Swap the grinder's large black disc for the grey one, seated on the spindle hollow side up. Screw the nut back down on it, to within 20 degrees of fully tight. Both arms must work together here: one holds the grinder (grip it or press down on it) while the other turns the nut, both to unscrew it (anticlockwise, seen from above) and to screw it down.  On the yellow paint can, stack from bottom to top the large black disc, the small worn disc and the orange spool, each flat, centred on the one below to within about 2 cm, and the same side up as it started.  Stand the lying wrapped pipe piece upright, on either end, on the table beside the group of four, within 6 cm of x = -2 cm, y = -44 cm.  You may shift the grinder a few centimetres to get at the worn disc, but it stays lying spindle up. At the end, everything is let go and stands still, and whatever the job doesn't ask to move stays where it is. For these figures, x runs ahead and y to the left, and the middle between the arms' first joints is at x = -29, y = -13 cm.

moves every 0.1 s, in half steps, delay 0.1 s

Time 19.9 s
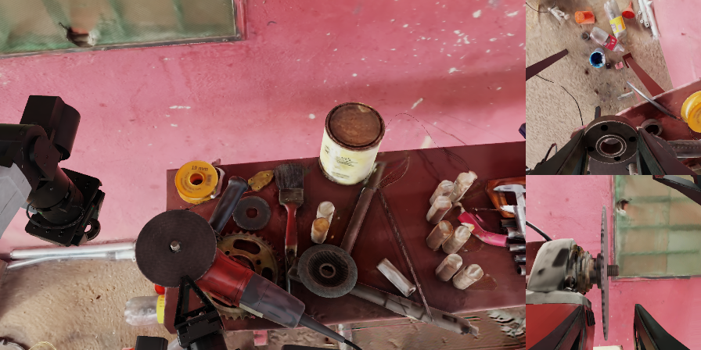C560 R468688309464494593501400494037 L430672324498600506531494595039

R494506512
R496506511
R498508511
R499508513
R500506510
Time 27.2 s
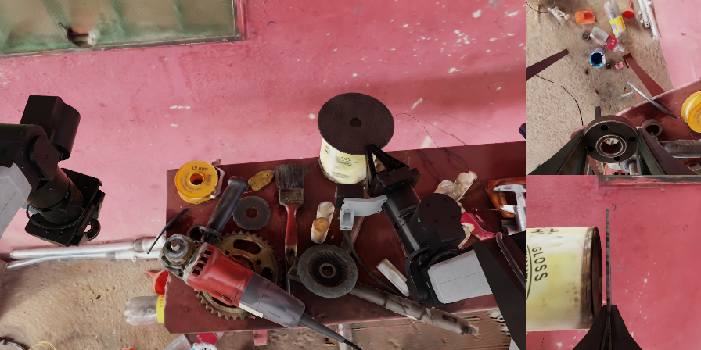C560 R545674363465500594500400500002 L430672324498600506531494595039

R502522501
R500518500
R500518500
R500518500
R500518500
R500514500
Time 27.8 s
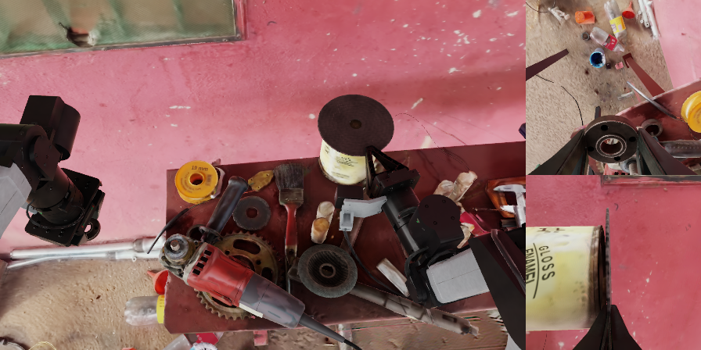C560 R545676363465501594500400501002 L430672324498600506531494595039

R500506500
hold
hold
hold
R502502500500500500539
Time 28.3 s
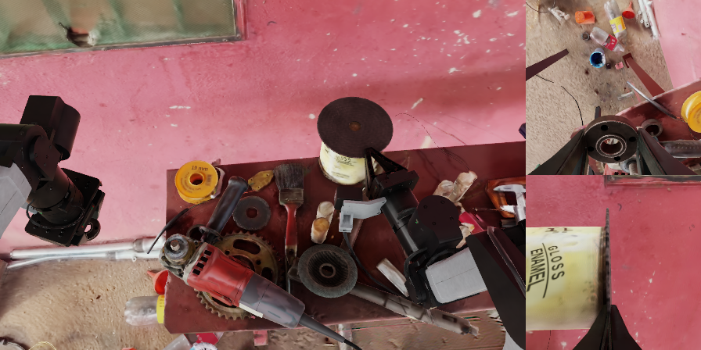C560 R545677363465501594500400502002 L430672324498600506531494595039

R502502500500500500539
R500504500500500500522
R500504498
R500504498
hold
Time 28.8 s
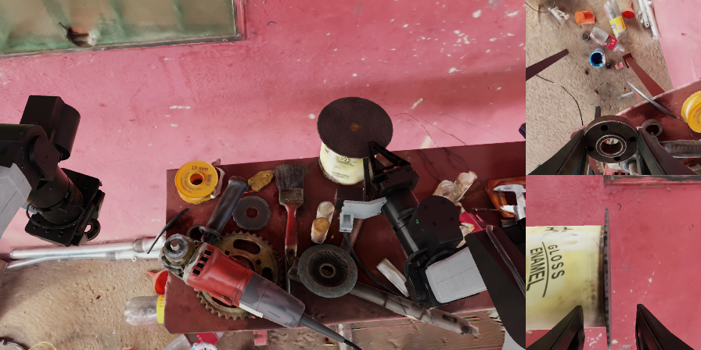C560 R545677363465501594500400501040 L430672324498600506531494595039

R503502493
R505502487
R511504469
R517508451
R519504432483498506500
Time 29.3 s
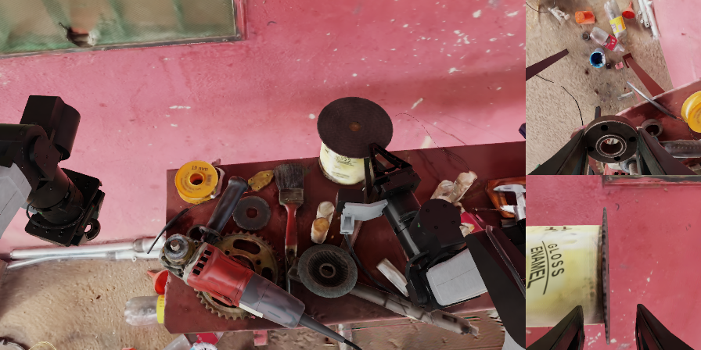C560 R546678361465501594500400501040 L430672324498600506531494595039

R519486424475496514500
R514470417459496528500
R506470412447496537500
R491474410439500545500
R477480411435504548500
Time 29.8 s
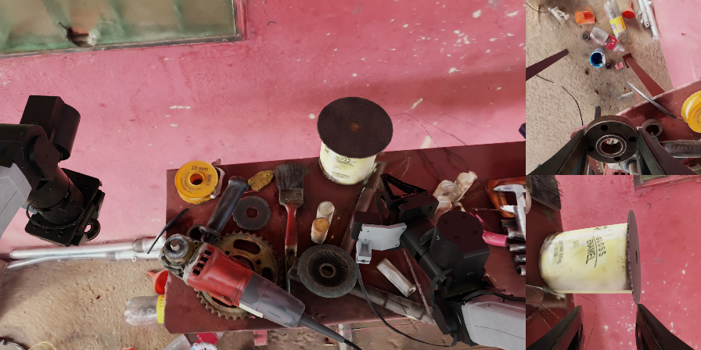C560 R549679345463528588508406533040 L430672324498600506531494595039

R465492418429510547500
R450484425431514547500
R447480430432522544540
R447486430431528540540
R452494433430536533536
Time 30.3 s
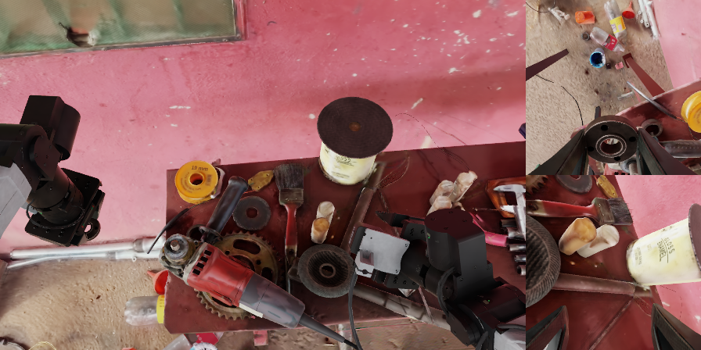C560 R543684326458564564530443576070 L430672324498600506531494595039

R456498434428542527519
R464520451426548519509
R471538464425552513500
R481556478430550506500
R484562485433548503500
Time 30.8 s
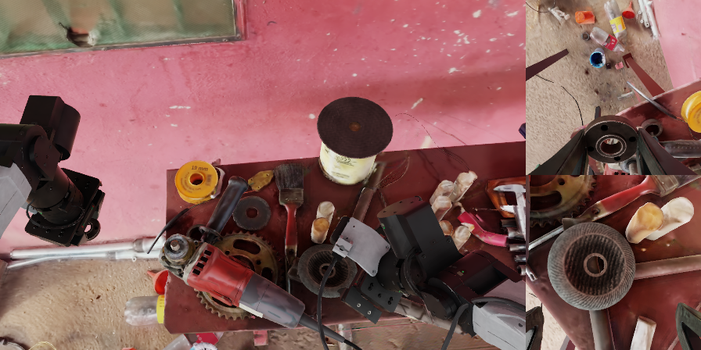C560 R537690314464587533554490583098 L430672324498600506531494595039

R485546489449536502500
R486530491464528502500
R488508494481518505500
R491498496491510504500
R495494495495504503500
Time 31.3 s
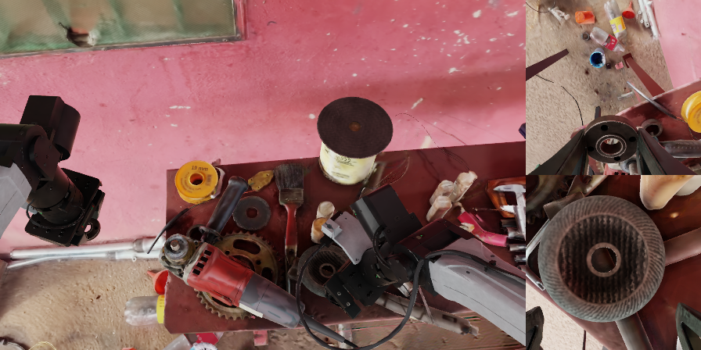C560 R535699313470594514570512570098 L430672324498600506531494595039

R497494495
R497494495
R499496494
R497496497
R498496499
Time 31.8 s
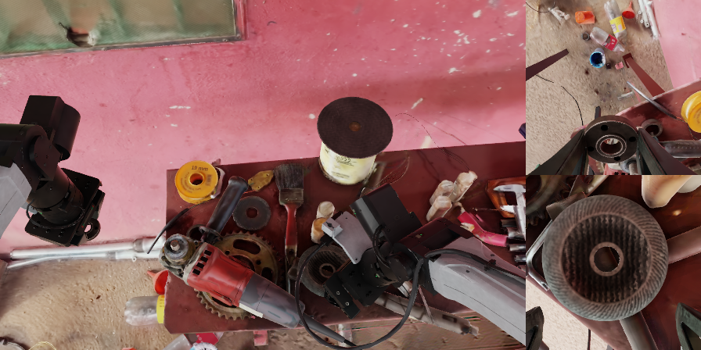C560 R534699312469594513571514569098 L430672324498600506531494595039

hold
hold
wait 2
R500506498498500500500
R498512499496500499500
R495522497492500500500
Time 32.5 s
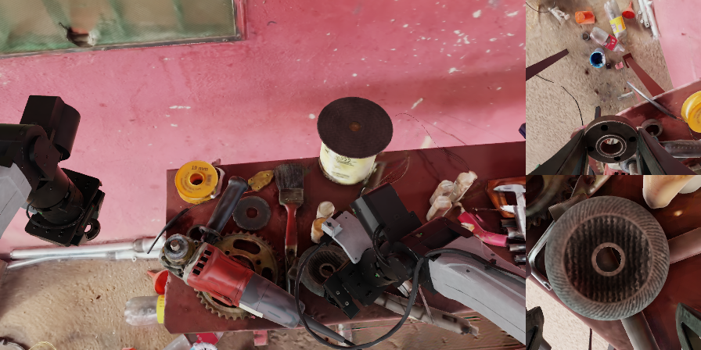C560 R534699312469594512571514569098 L430672324498600506531494595039

R495532497490500500500
R494530499494500499500
R494526499
R496522501
R498524499
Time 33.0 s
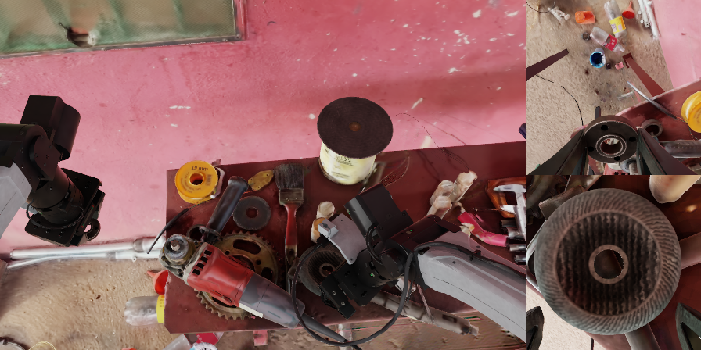C560 R533703312469595509571517568098 L430672324498600506531494595039

R497524497
R497522497
R495518497
R494514499
R494510499
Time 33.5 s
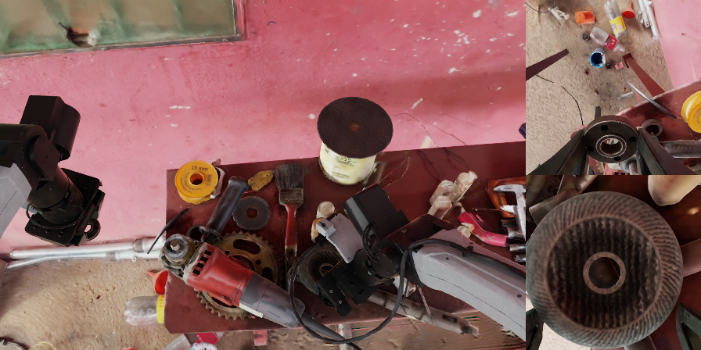C560 R533705313470595508572517568098 L430672324498600506531494595039

R494508499
R494506501
R494506501
R498506499
R500504498
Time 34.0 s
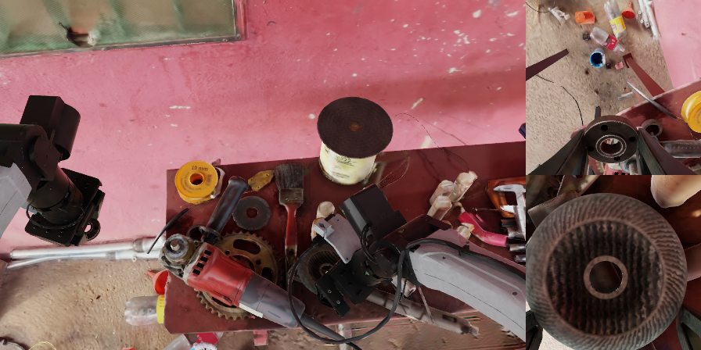C560 R532706313469595508571517568098 L430672324498600506531494595039

hold
hold
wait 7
R501502498500500500485
R501502498500500500485
R501502498500500500488
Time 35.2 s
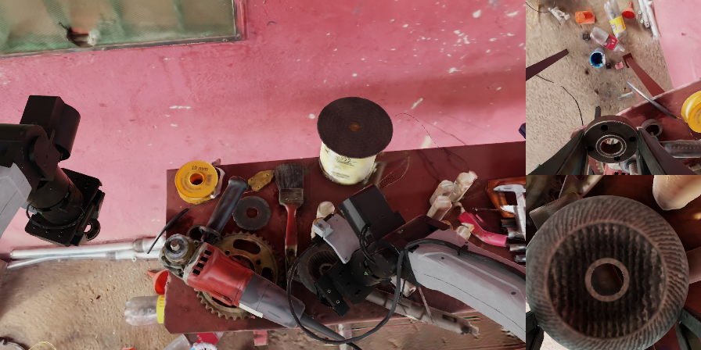C560 R532706313469595508571517568096 L430672324498600506531494595039

R501502498500500500489
R503502497500500500489
R503496495
R503490493
R503470493
R502450491
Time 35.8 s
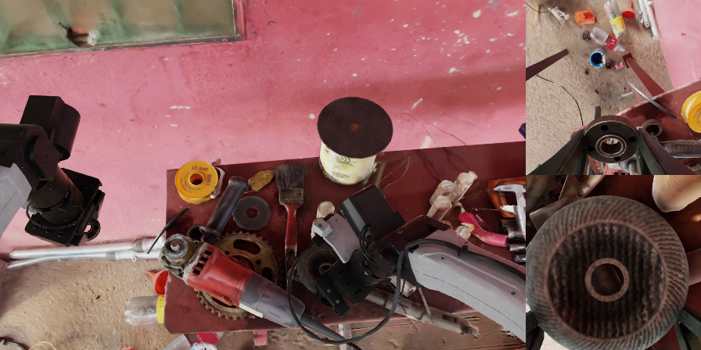C560 R532706313469595508571517568095 L430672324498600506531495595039

R498418499506496501490
R489390515515492503490
R468368532524486507490
R453362536528482508490
R423380532526478506490
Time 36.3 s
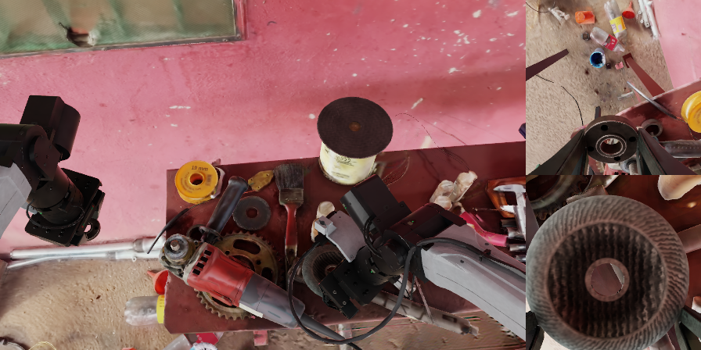C560 R532693310473596505569516571095 L430672324498600506531495595039

R402396531526480504490
R378426532523480503490
R369456530518484500490
R367478529516488498490
R366482531518490500490
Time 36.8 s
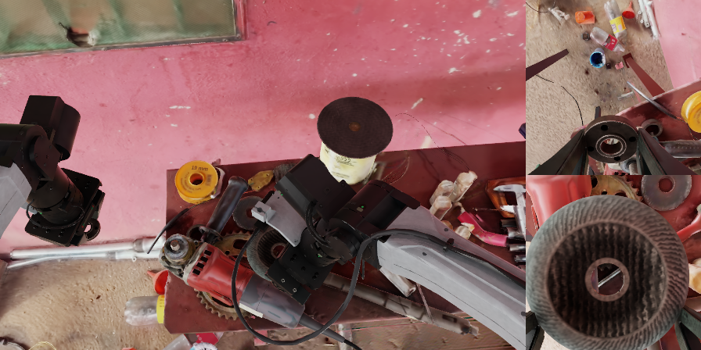C560 R508679314469594512555507583095 L430672324498600506531495595039

R363480536521490501490
R361478538521490501490
R375480535519492502490
R391486527515494503490
R419492521511498502490
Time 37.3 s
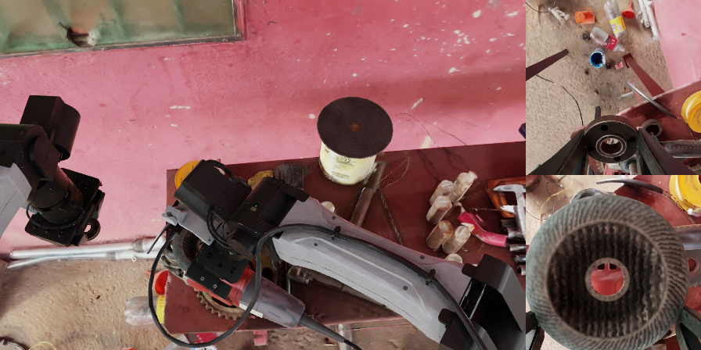C560 R480681318469594517545498589095 L430672324498600506531495595039

R438494516509500502490
R460492513507502503490
R472488513505504505490
R482482512505504505490
R487478513505504505490
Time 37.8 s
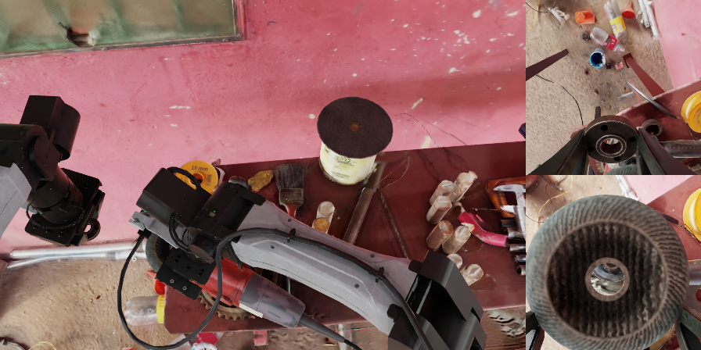C560 R471684319470594519544496590095 L430672324498600506531495595039

R489476513505502505490
R488478511505502505490
R488478511505502505490
R490478510505502505490
R492482508
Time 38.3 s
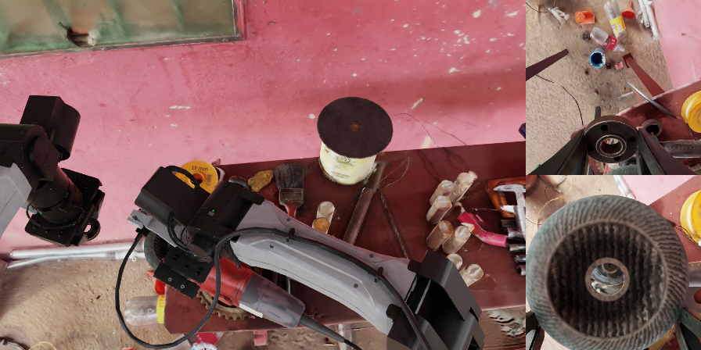C560 R470683319469593520544496590095 L430672324498600506531495595039

R497490505
R499494502
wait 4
R500504500
R500508500
R500514500498500499490
R500522500
R498524500
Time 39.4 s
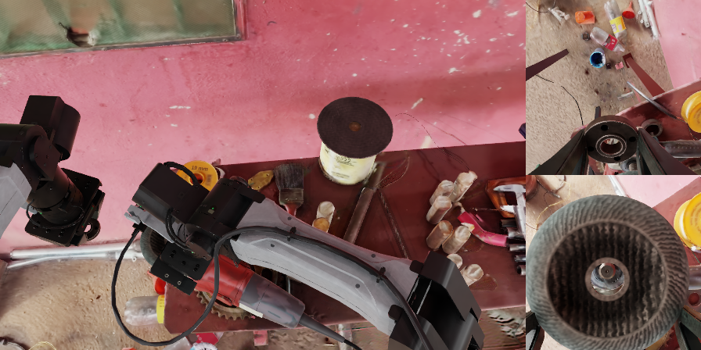C560 R469682320468592521545495589095 L430672324498600506531495595039

R498524499
R500520498
R501518498
R503518497
R503520497
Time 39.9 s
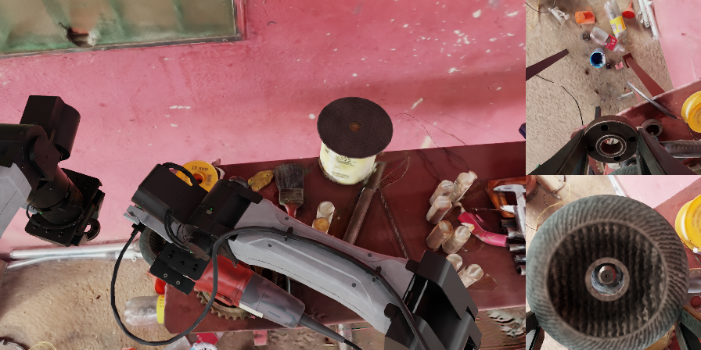C560 R468682321468592522545495589095 L430672324498600506531495595039

R503518497
R503518497
R505518495
R505516495
R503508497
hold
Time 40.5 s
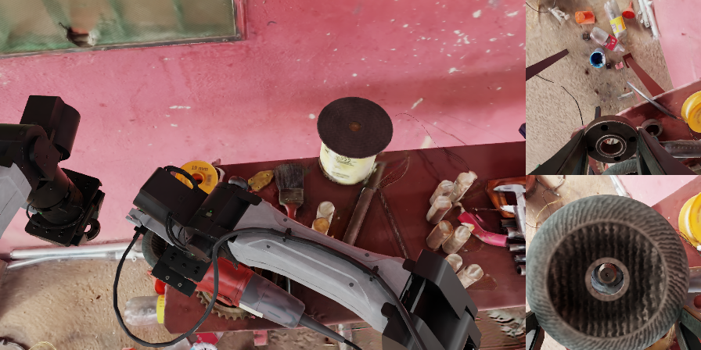C560 R469685320469593521545495589095 L430672324498600506531495595039

hold
hold
R500502500
R500504500
R500508500
R500508502
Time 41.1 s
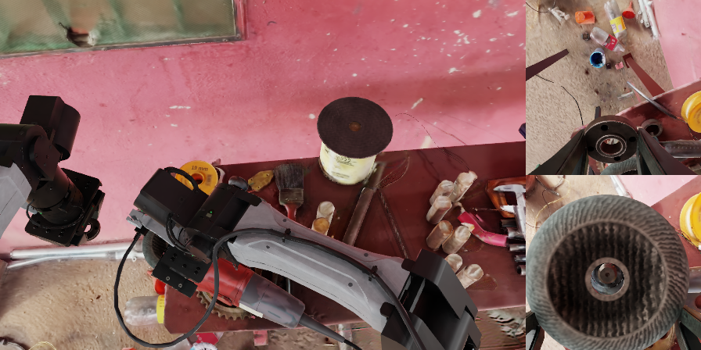C560 R469685320469593521545495589095 L430672324498600506531495595039

R500510502
R502512501
R500514502
R502516501
R500516502
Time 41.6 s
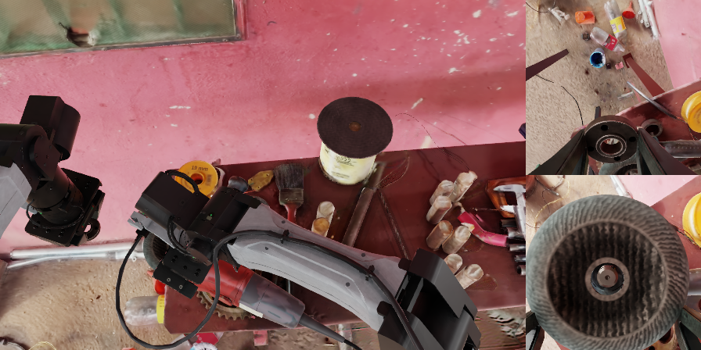C560 R468687320469593521545495589095 L430672324498600506531495595039

R500518502
R500516502
R500514502
R502508501
R502504501
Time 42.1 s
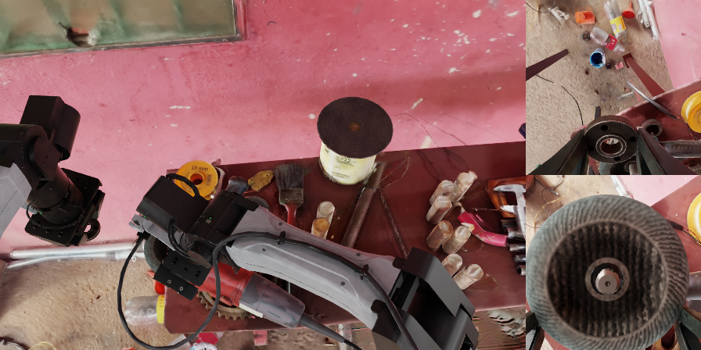C560 R468690321469593521545495589095 L430672324498600506531495595039

R502504501
R502504501
R502504501
R502504501
R502504501
R502504501
R502504501
R502504500
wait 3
R502502500498500499514
hold
hold
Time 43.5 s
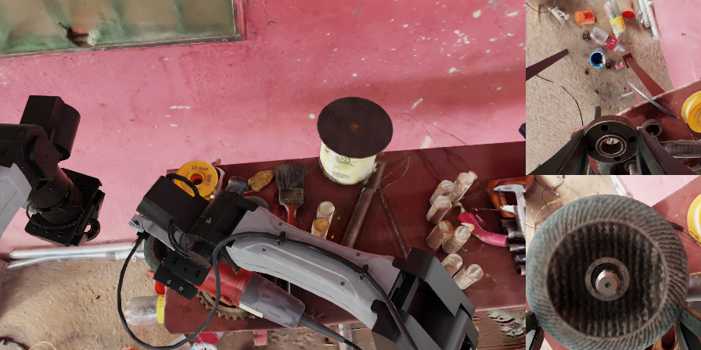C560 R468690321468593521545495589096 L430672324498600506531495595039

hold
R500492500
R498492500
R500490500
R504488499
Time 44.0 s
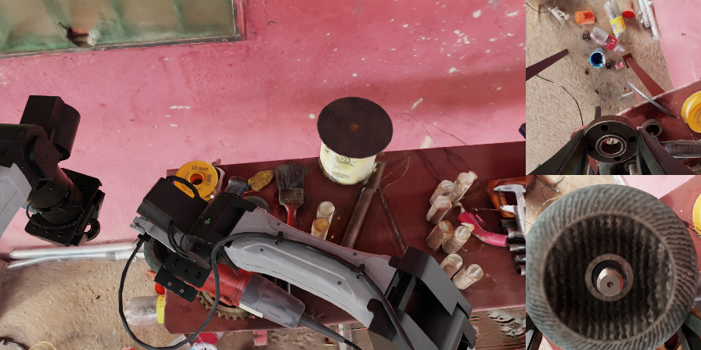C560 R468692320470593520545496589098 L430672324498600506531495595039

R517488492501500506500
R529486485504498507500
R546478477506498515500
R552460478510500524500
R560460476511500530500 L510500498
R566474474512500532500 L518500498
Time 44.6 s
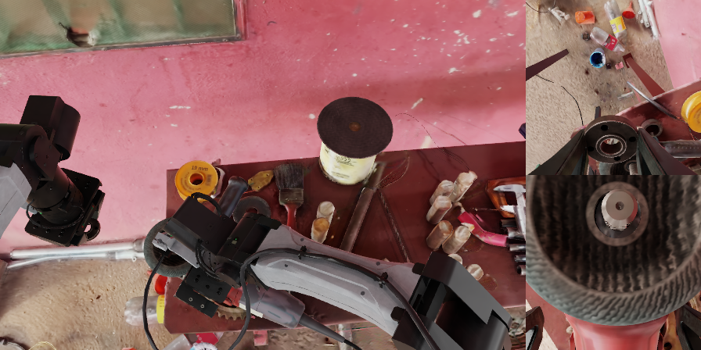C560 R476695315464591521544497590098 L430672324498600506531495595039

R571496469511500528500 L540500497
R570510467508498525500 L560500494
R559512472507498521500 L580500492
R546510479506498517500 L586500492
R530504487505500513500 L589502494500492500490
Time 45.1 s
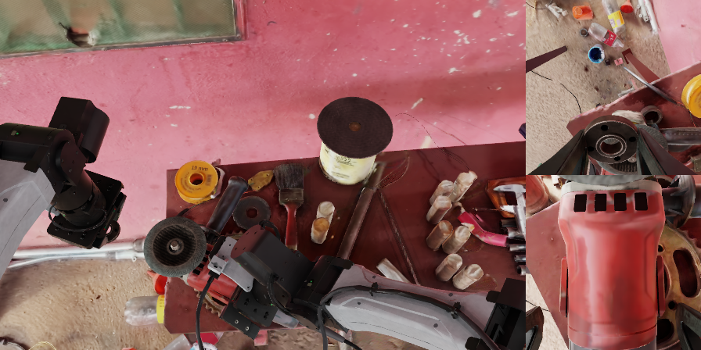C560 R490700309450583525545500589098 L440672322499600506533494594039

R519502494504500509500 L589502496500492500490
R510496500504500507500 L584504499500490500490
R505490503504500507500 L578508500500490502490
R501484504504500507500 L563512504500490502490
R501482504504500507500 L553516506500492502490
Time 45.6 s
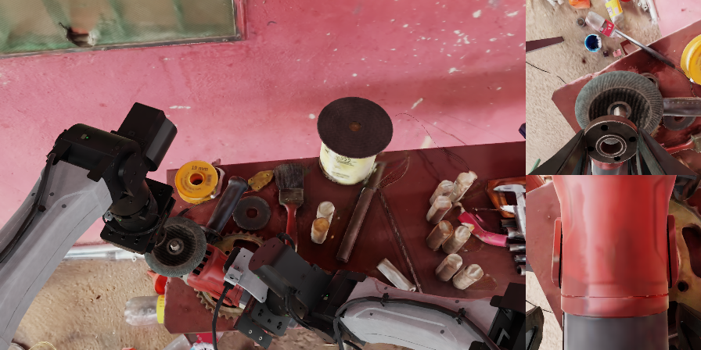C560 R493704307448582525544501590098 L458673321499600506533495594039

R501482506504500507500 L537512508502492501490
R501480506506502507500 L528508508
R499480506506502507500 L518502508
R499480506505502505500 L512502509
R499480506505502505460 L510500510
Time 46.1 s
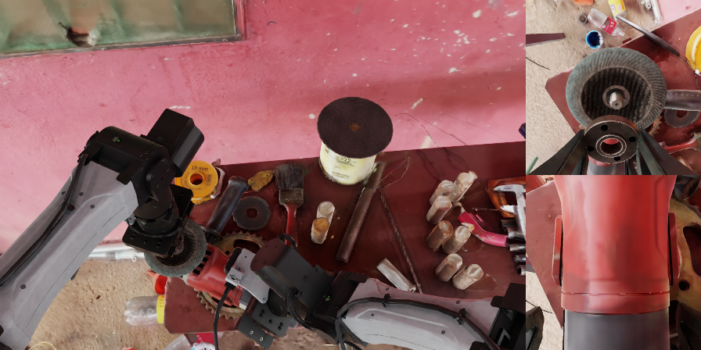C560 R493704307447581525544501590098 L463675320497600505531497595039

R499486506503502503460 L510500510
R501494506502502501460 L510500510
R498496499500498502460 L510502510
R498496499500498502460 L508502506
R498496500502498500460 L505500503
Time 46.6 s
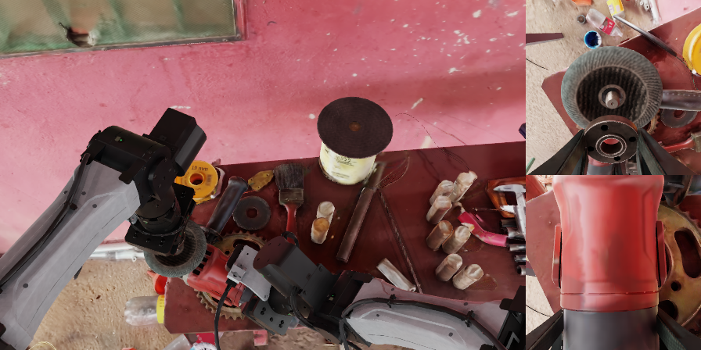C560 R494702307446580527545501589057 L464676321497600505530496595039

R498496500500498500460
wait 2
R498496500
R498496500
R498496500
R498496500
R498496500
R498496500
R498496500
R498496500
R498496500
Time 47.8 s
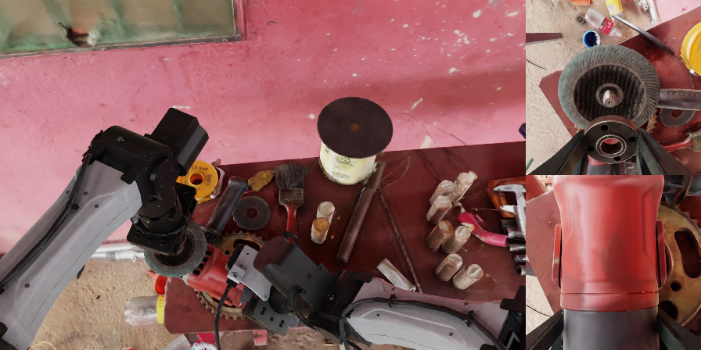C560 R494702308446580526545501589057 L464675322497600506530495595039

R496496501
R496496501
R496496501
R496496501
R496498501
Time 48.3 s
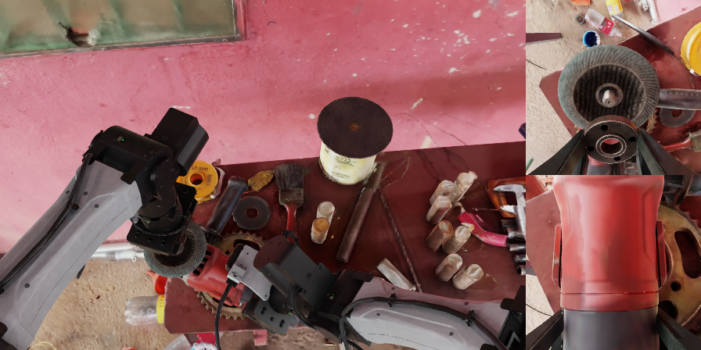C560 R494702308446580526544501590057 L464675322497600506530495595039

R496498501
L498506500
R496498501 L498510500
L494520499
L488530494
L481540490492502502490
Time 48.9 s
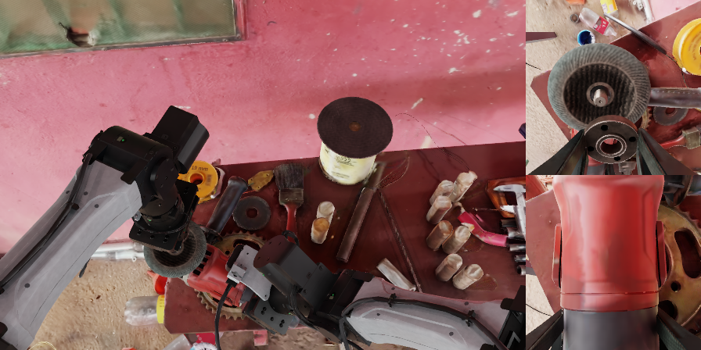C560 R494702308446580526544501590057 L465676324499600509530492595039

L478542485490502502490
L480536486492502502490
L480532486492500502490
L482522486494500501490
L485516487494500501490
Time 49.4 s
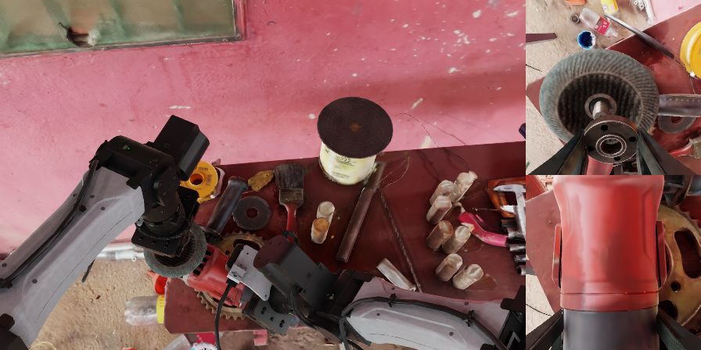C560 R494702308446580526544501590057 L464681323498600508530493595039

L485512487494500501490
L485510487
L485510487
L485510487
L490504490
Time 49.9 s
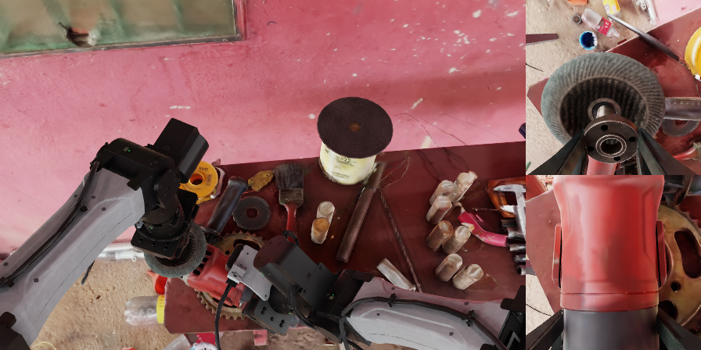C560 R494702308446580526544501590057 L463683323497600507530494595039

L495500495
L499496496
L499496496
L501496496
L501496498
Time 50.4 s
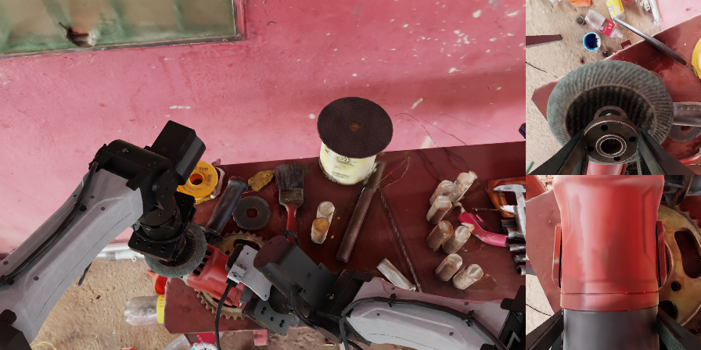C560 R494702308446580526544501590057 L462684322497600506531496595039

L501494498
L502494500
L502494500
L500496500
hold
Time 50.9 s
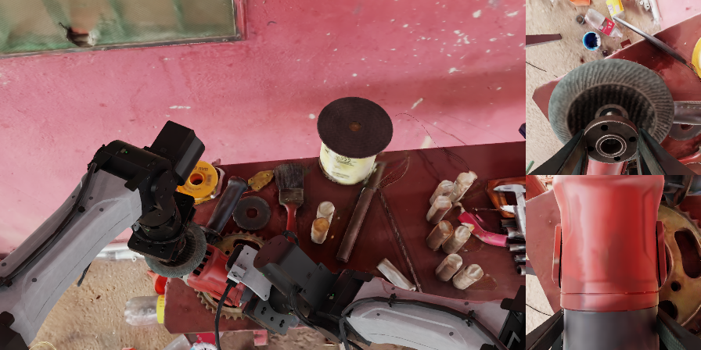C560 R494702308446580526544501590057 L462683322497600506531495595039

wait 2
L500500500500502500490
L500502500500506500490
L500508500500510500490
L500512500500514502490
L500516502500516502490
L501516504500518502490
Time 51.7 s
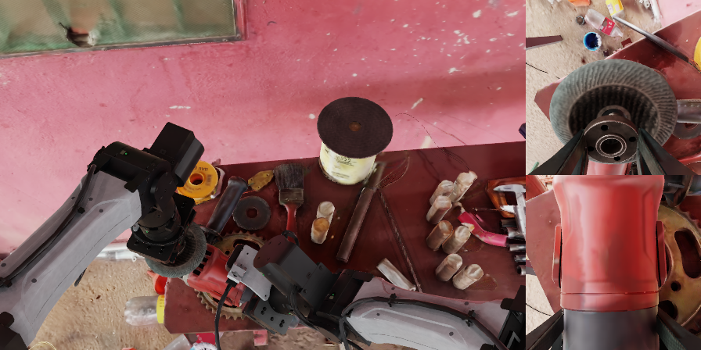C560 R494702308446580526544501590057 L462684322498600506535496594039

L501516504500520502490
L501518504499522502490
L501520504499524502490
L501522504499526502490
L500524502499530502490
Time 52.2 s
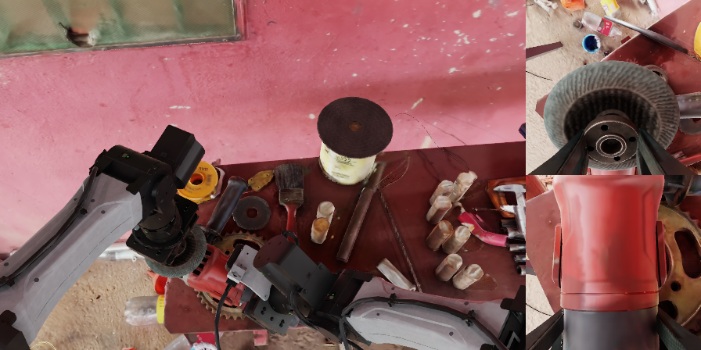C560 R494702308446580526544501590056 L462686322498600506546495589039

L500524502499532504490
L502524500497534505490
L501520498497534505490
L501518498497536505490
L501518498497536505490
